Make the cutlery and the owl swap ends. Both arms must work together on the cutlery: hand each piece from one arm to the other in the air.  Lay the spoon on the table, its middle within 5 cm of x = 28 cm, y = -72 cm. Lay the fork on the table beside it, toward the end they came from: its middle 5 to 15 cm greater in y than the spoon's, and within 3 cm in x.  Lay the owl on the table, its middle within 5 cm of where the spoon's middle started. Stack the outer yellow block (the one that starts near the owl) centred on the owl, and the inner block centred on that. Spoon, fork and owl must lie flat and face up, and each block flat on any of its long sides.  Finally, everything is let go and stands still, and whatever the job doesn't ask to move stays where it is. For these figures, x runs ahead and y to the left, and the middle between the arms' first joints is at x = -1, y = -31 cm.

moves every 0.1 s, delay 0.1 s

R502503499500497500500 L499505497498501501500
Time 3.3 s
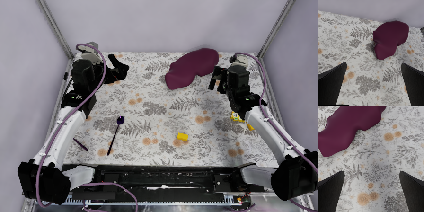C559 R568686391506545589599511488085 L460665394533523592588456479087

R504506498499495500500 L498511493496502503500
R508509497498490499500 L497519488492504506492
R511507497499486499500 L497525484490507508492
R512507496500480498500 L495533478486509511488
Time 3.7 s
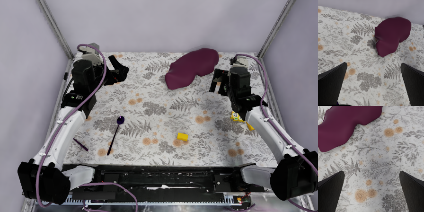C559 R570690390502549587599511491085 L460668393533527590588458480084

R510507494500475498500 L492537474483510513492
R510509494501468498500 L490545469479511516486
R509511493501463497500 L489548465477512518490
R509516492500459497500 L489551463475513519485
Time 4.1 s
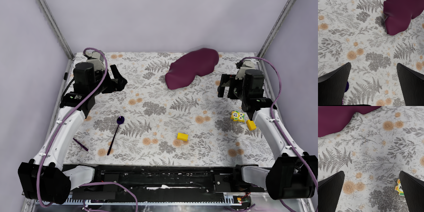C559 R577696388488553584599510508085 L458680386535547581592465480071

R506521490499456496500 L488552462473512520490
R505526488498454495500 L487553461472511520485
R505521488500453495500 L486553461472510520490
R506513489503453496500 L485552461472509521485
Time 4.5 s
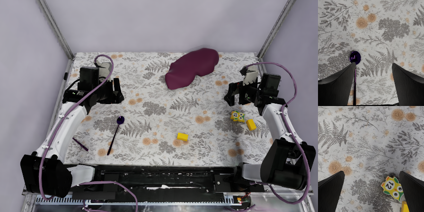C559 R584705385466558574593510535085 L455695378532569564595475479058

R507513489504453496500 L486551462472508521490
R507516486503455496500 L487548464474506520487
R506519483503456497500 L487546467475505519492
R503518482503459498500 L487542472478503517493
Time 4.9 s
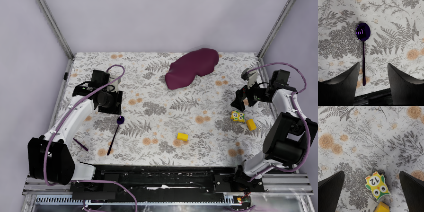C559 R591714385442563551570506571085 L452712367520590538597489477042

R502516482503462499500 L488541474479502516500
R500513483503468500500 L489537477483501512500
R500512485503473501500 L491533479488501509500
R499512487502482502500 L492527484492501505500
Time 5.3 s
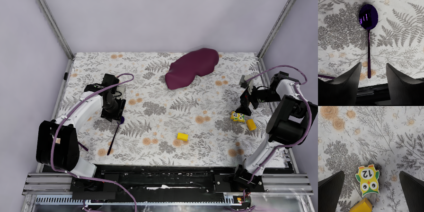C559 R594722383431566530542503591085 L450724362508598521597497476039

R500513489501489502500 L495522489496500503500
R500512492500494502500 L497517495
R500511493499497502500 L498515497
R499511493498498503500 L499512497
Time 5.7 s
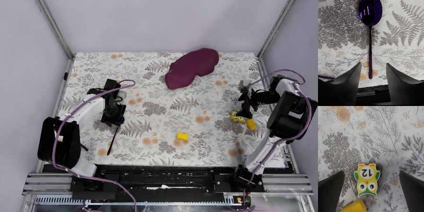C559 R594726381428566524531500595085 L449730359505598517597499476039

R498511493498499503500 L499511497
R499508494498500503500 L498510496
R499506494498500502500 L498509495
R499504495498500502500 L498508494
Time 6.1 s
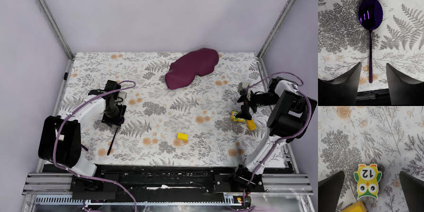C559 R594729381428566523530500595085 L449732360505598518597499476039

R499503494498500503500 L498506494497501501500
R498502494497500503500 L498505494497501501500
R498502493497500503500 L498505493497501501500
R498502493497500503500 L498504494
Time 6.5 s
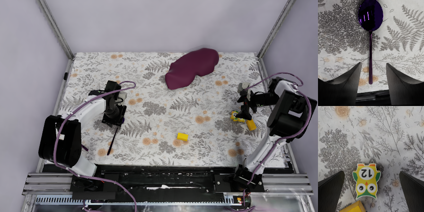C559 R595729381428566523530499596085 L449733360505598518597499476039

R498501493497500503500 L498504494
R497501493497501503500 L498503495
R497500494497501503500 L499502496
R496499495498500502500 L499500497
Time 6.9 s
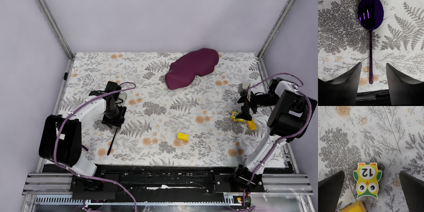C559 R595730380428565522530500596085 L449734359505599516597499475039

R497497498
R498498500
R499498501
R499498502
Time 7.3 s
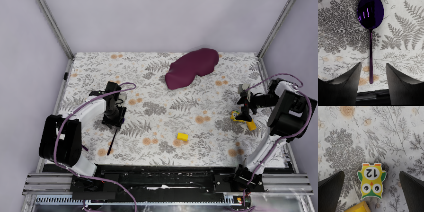C559 R594730379427565521530502595085 L449734359505599516597499475039

R499498502
R500498502
R499498502
R499498502
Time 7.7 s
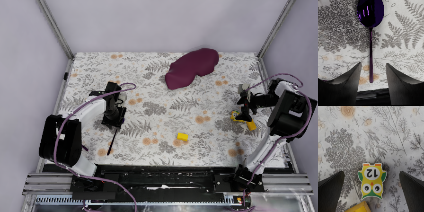C559 R594730379427565521530503595085 L448734358505599515597499475039

R500498502
R500499502
hold
hold
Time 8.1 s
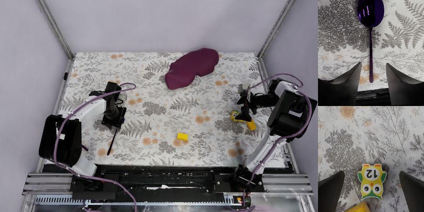C559 R594730379427565521530502595085 L448734358505599515597499475039

R502505500 L499506500
R504512499 L497512498
R505519498 L496519498
R505526497 L496524498
R504527497 L498522503
R504524499 L499520505
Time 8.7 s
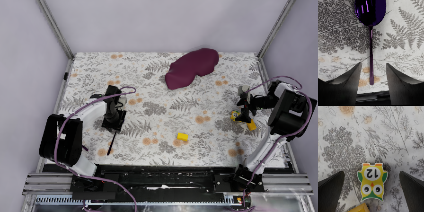C559 R594734378426564521529503596085 L448739356504599513597499474039

R504518501 L499515507503500500500
R504515501 L499512507503500500500
R503513500 L499510506
R502512499 L499509505
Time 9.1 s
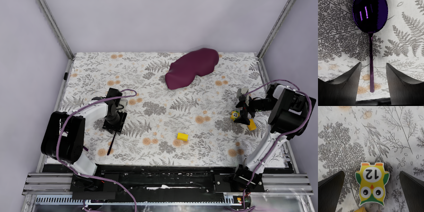C559 R595738379426564521529502596085 L448743356504599514597499474039

R502510499 L498507503
R502508499 L498505502
R502507499 L498504502
R502507498 L498504502
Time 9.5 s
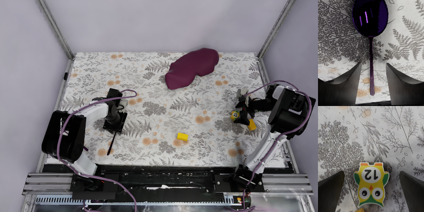C559 R595739379426564521529502596085 L448744357505599515596500474039

R502507498 L498504502
R501506498 L498503501
R501504499 L498502501
hold
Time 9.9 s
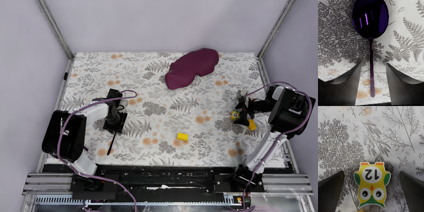C559 R595740378426564521530502596085 L448744357504599515596500473039

hold
hold
hold
hold
R500500499499501500460 L500500499500500500462
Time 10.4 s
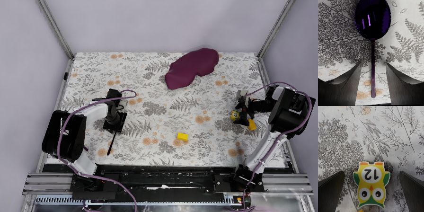C559 R595741379427564522530501596085 L447744357504599516597500474039

R500500499499501500460 L500500499500500500462
R500500499499501500460 L500500499500500500476
R501500499500501500460
R501500499500500500460
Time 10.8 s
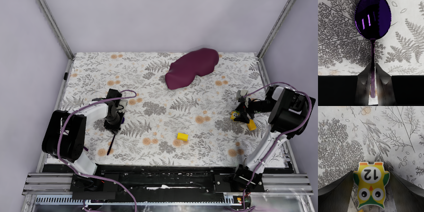C559 R595741379427564522530501596054 L447745357504599516597500474005

R501500499500500500460
R500493499 L500493500
R500486499 L500486499
R499473499 L500474500
R497460499 L499461501
R485446499501501499490 L494444508502492499496
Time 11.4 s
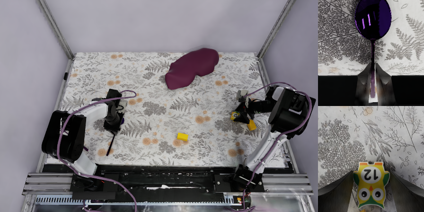C559 R595740378426564521530504595054 L447743356504599513597500474005

R474436500 L488434514503485499496
R451443496 L471435518502477499496
R429456490 L457440518500472500496
R415476485498501502490 L447455517498471500496
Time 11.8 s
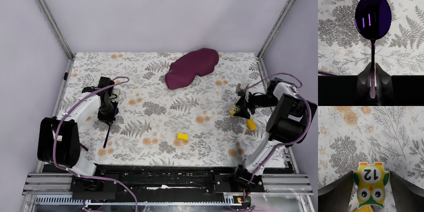C559 R588725377428566523530500595054 L442727363503598518599500487005

R414486489499504502490 L446467518497472500496
R416490496501506502490 L454481516496476499496
R418489502504507501490 L462488514496480499496
R418489506505508501490 L472489512498484499496
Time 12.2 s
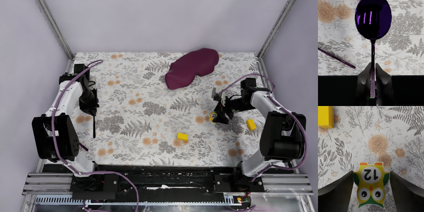C559 R560723367427566516527507596054 L424718370497598517599500515005

R418489508506509501490 L478488512500487500496
R417488510506510501490 L484489511501490500496
R417487510507511501490 L487490509501491500496
R415486511508511502490 L491491508501493500496
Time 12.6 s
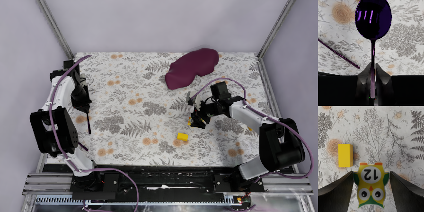C559 R534724363428568514526508596054 L416717373496599515596500527005

R414488510507511503490 L493491507501494500496
R412488511506511503490 L494491507501495500496
R408482514508511504490 L495491507501496500496
R404476515510511506490 L496491506501496500496
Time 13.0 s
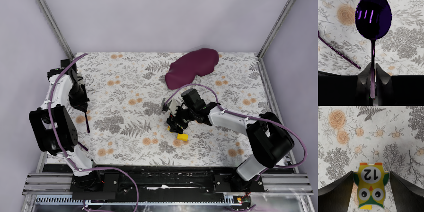C559 R510728358432572515529508595054 L414716374495599515595500530005

R403475512510510507490 L498492505501497500496
R404477509509509507490 L499492504501497500496
R404478507508509507490 L500492504501497500496
R405479505508509507490 L500492504501497500496
